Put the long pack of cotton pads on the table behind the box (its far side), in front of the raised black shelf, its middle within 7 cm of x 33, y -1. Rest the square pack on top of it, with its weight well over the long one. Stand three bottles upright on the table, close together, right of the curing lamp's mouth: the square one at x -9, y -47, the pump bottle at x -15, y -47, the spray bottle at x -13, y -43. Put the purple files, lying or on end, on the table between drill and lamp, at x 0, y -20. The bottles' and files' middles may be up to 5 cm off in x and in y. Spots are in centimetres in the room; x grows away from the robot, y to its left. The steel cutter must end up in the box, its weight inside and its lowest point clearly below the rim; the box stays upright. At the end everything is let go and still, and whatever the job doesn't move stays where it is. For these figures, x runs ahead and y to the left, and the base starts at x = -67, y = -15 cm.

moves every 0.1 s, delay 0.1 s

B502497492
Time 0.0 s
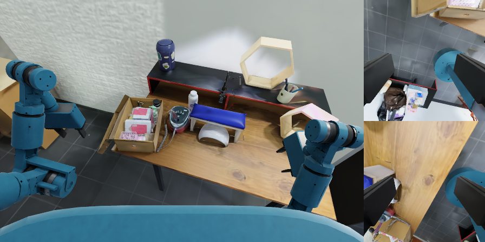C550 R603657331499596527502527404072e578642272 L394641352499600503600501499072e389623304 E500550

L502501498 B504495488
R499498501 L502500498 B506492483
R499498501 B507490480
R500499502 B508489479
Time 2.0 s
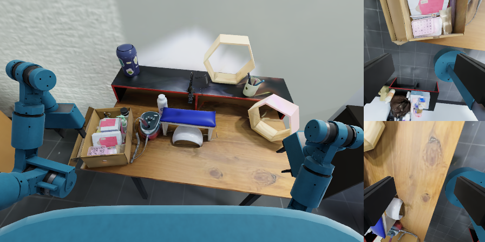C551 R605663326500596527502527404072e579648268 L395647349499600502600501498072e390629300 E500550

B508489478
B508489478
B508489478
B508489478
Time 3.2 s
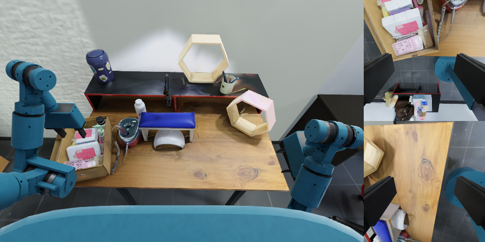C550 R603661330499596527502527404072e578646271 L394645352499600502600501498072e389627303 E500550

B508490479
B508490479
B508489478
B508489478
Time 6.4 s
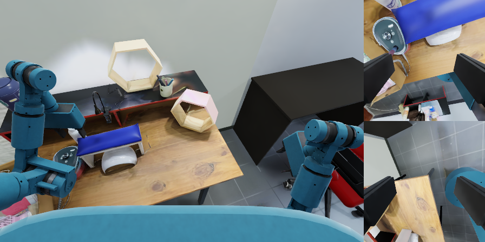C549 R600655331500596527502527404072e574640272 L391639353499600502600501498072e385621305 E500550

hold
hold
hold
E715500
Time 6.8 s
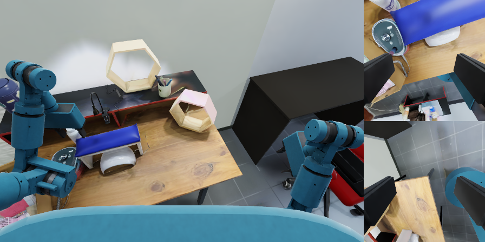C549 R600655331499596527502527404072e574640272 L390639353499600502600501498072e385621304 E505550

E715500
E672500
E602500
E530500
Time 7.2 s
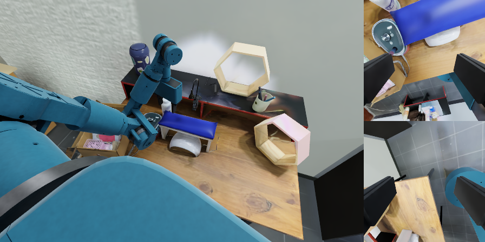C550 R639661252515596522445527421072e584646220 L483645393501600503580501440072e451627357 E538550

hold
hold
L492502503500494501475
L485504505500488501475
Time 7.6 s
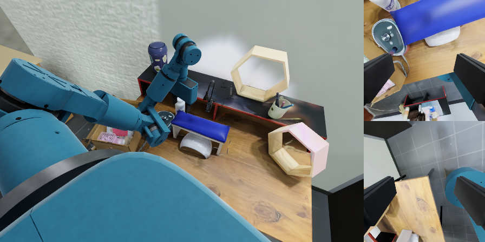C550 R638661233518596520436527428072e580646207 L499645391501600503573501432067e463627359 E543550

L470507509500477503487
L457509513499468504500
L452511515499465504500
L451511515499464504500
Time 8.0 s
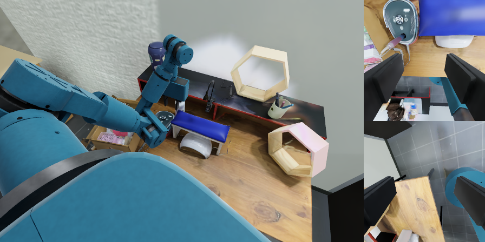C550 R638661233518596520436527428072e580646207 L485649396496600501593504464049e459630358 E543550

L451511515499463505500
L451511515499463505500
L450512515499463505500
L450513515499463505500
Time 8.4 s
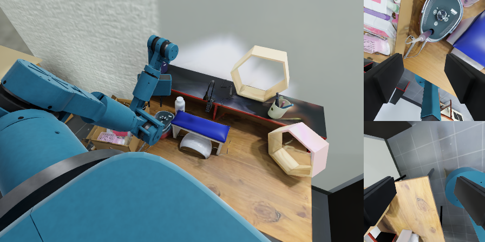C550 R638661233518596520436527428072e580646207 L462654403489599495596512526049e451632359 E543550

L448519515497464505500
L446524515496465506500
L446531514494467507500
L447537513491470507500
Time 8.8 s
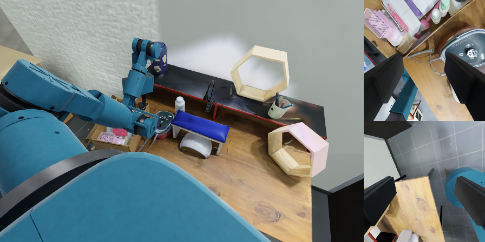C550 R638661233518596520436527428072e580646207 L442663409486598485573521566049e444631361 E543550

L449540512489474507500
L451542511489477507500e479482522
L453542510489478507500e478474527
L456541509488478506500
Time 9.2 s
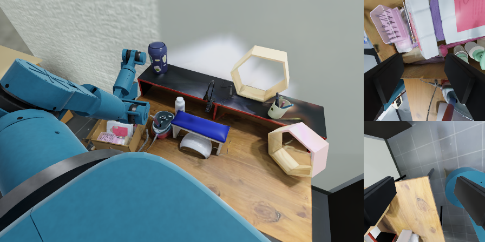C550 R638661233518596520436527428072e580646207 L421682415485592464540539583049e435625369 E543550

L467528506491485504500
L478515504495491503500
L490507502498495502500
L497500500
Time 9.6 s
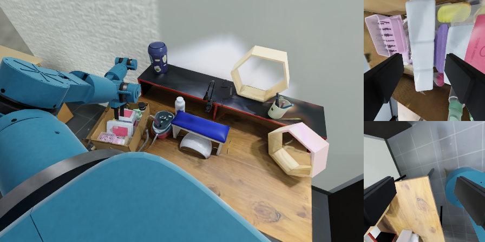C550 R638661233518596520436527428072e580646207 L409693417489587452519550585049e427611381 E543550

hold
hold
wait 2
L497504496498500500500
L495510492496500500500
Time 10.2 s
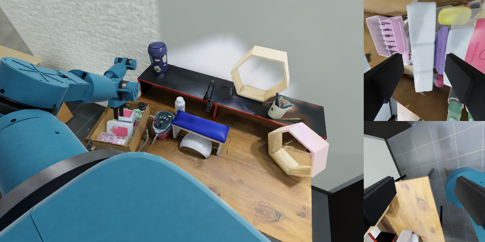C550 R638661233518596520436527428072e580646207 L408694416489586451519551584049e426608383 E543550

L494513489496500501500
L493515487497499501500
L495514489
L496511492
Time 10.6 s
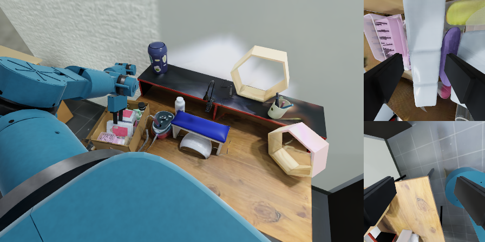C550 R638661233518596520436527428072e580646207 L406700412489584447518554582049e426604385 E543550

L499506496500500500472
L500501498500500500472
L500500500500500500483
L500500500500500500493e500496502
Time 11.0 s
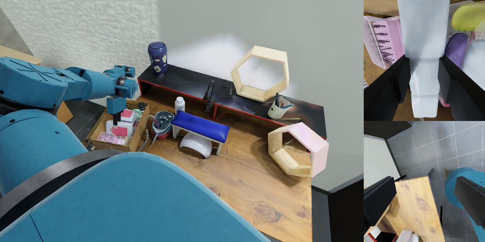C550 R638661233518596520436527428072e580646207 L405702411489584447518554582028e425605384 E543550

L500499500500500500493
L501500500500500500493
L500500500
hold
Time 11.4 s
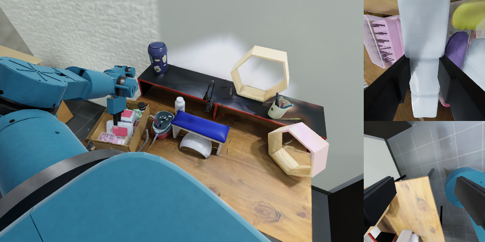C550 R638661233518596520436527428072e580646207 L405702411489584447518554582028e425606384 E543550

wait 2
L500491503504500499490
L499483505508500498490
L499478505513499497504
L499469510516500497500
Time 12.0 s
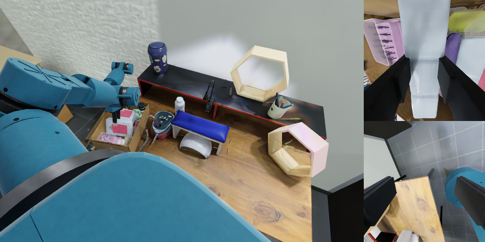C550 R638661233518596520436527428072e580646207 L405696413490589455519546586028e427617376 E543550

L501461512518500496490
L502454514520500496504
L505449520523500495500
L509446525524501494490e505504495
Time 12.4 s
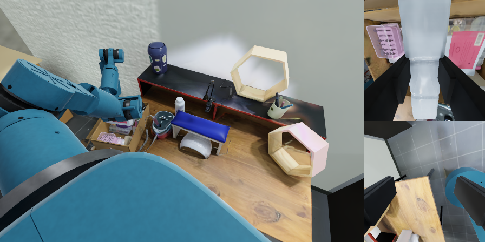C550 R638661233518596520436527428072e580646207 L406675421496599486523514596028e431627367 E543550

L519463538523504494490e508500499
L528480548523506494504
L534492551521508493500
L535500552518509493500
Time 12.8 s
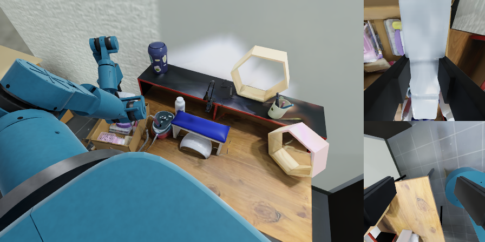C550 R638661233518596520436527428072e580646207 L415664437505599516529483594028e435628365 E543550

L534503550517508494500
L533502548517508494500
L524502534512506496500
L515501521507503497500
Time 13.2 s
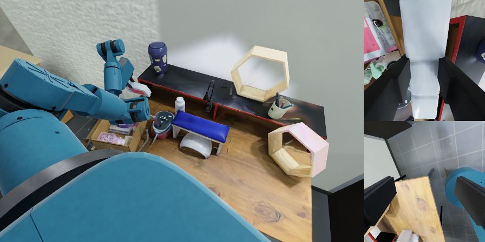C550 R638661233518596520436527428072e580646207 L429665458517590539537457582028e438629364 E543550

L507501510503502499500
L501500502
hold
L500500500500500500490
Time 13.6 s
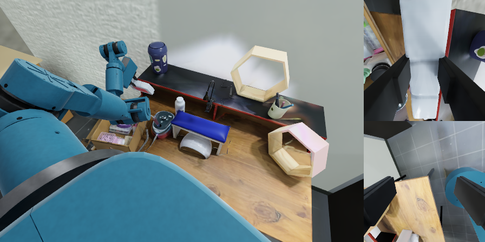C550 R638661233518596520436527428072e580646207 L432665462520588543538453579028e438629364 E543550

hold
L502507504500500500504
L504514507501499499500
L508528513
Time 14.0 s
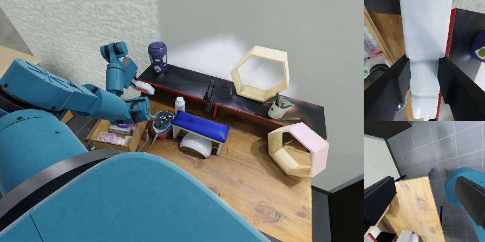C550 R638661233518596520436527428072e580646207 L432667463520588543538452579028e438629364 E543550

L512540519501500499500
L513545520502500499500
L513545520502500498500
L512541518
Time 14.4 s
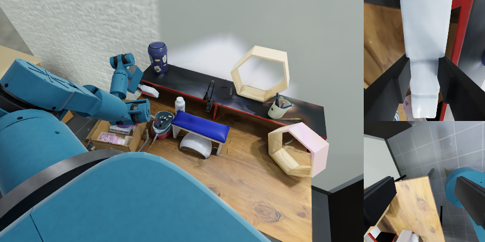C550 R638661233518596520436527428072e580646207 L438684472522586546537449578027e438629364 E543550

L509535516
L507527513
L505522510
L503517508
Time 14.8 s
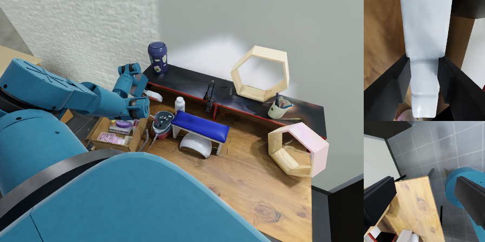C550 R638661233518596520436527428072e580646207 L442699478522586546537449578027e436625368 E543550

L503514507
L501508504500500500514
L500503499499500501514
L499502497497500502514
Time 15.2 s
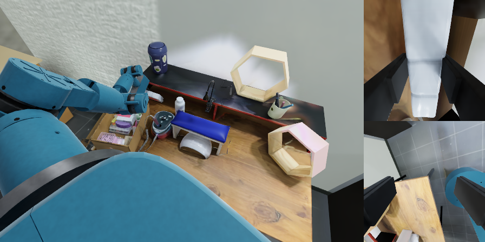C550 R638661233518596520436527428072e580646207 L442702481522586546537449577037e435621372 E543550

L499503497495500502508
L498503498495500502511
L498502498496500502508
L499503497496500502511
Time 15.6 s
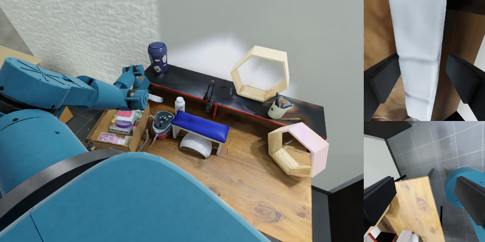C550 R638661233518596520436527428072e580646207 L442705478519590540539456581056e435617376 E543550

L499503497495500502508
L498501499496500502511
L498500500498500501508
hold
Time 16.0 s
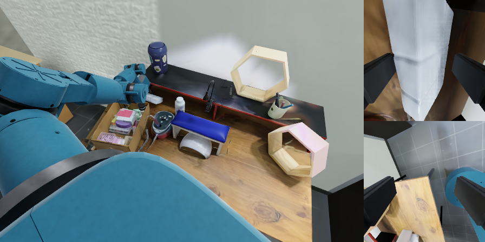C550 R638661233518596520436527428072e580646207 L441706477517592535540461583070e435612379 E543550

hold
hold
hold
L499493497
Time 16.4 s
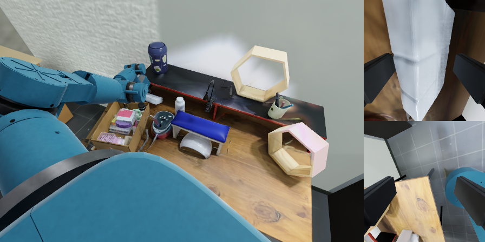C550 R638661233518596520436527428072e580646207 L441707477517592534540462583071e435613379 E543550

L498486494499500501500
L496478490498499501500
L495470489498499501500
L492459482494500503500
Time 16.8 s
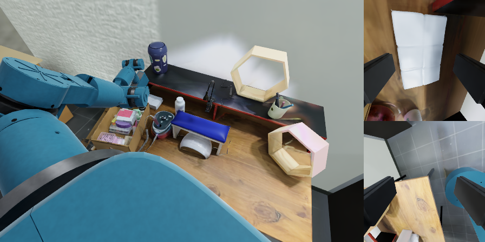C550 R638661233518596520436527428072e580646207 L439696474515593532540464584071e437617376 E543550

L489450475490499505500
L482462464491496504473
L477479453491495503473
L474495445491494503484
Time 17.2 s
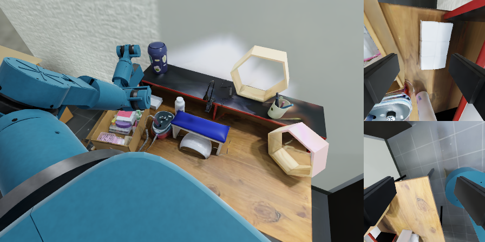C550 R638661233518596520436527428072e580646207 L432681458508598518538480590049e439621371 E543550

L473500445493492503495
L473504443493492502500
L473504443493493502500e493524473
L472505444493493503500e491523473
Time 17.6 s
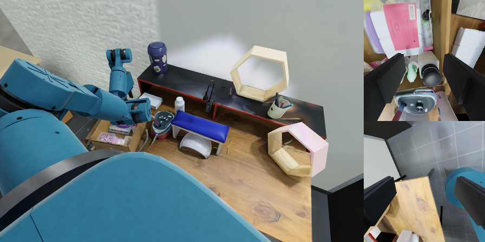C550 R638661233518596520436527428072e580646207 L421681437503600509529490595045e439630363 E543550

L472506444493493503500
L480524454495495502500
L487541465497497501500
L493536477
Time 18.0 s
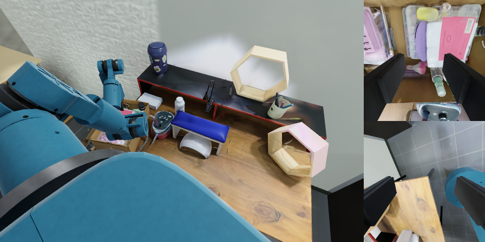C550 R638661233518596520436527428072e580646207 L411689417499600501521499598045e436639351 E543550

L497525487
L500512495
L500503498
hold
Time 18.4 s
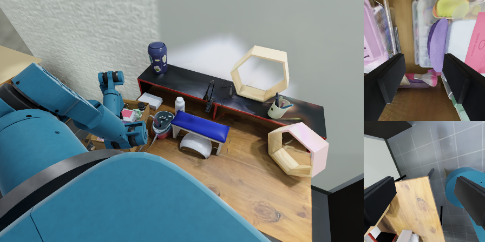C550 R638661233518596520436527428072e580646207 L410698412499600500521500598045e435643345 E543550

hold
L499507500501501500500
L498515500501502499500
L497518498
L497517499500502500500
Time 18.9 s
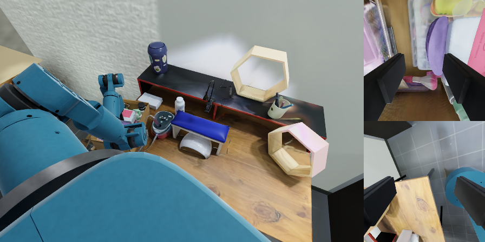C550 R638661233518596520436527428072e580646207 L409702412500600501522499597045e435644343 E543550

L499510501
L500503502
L501500505
L502500508
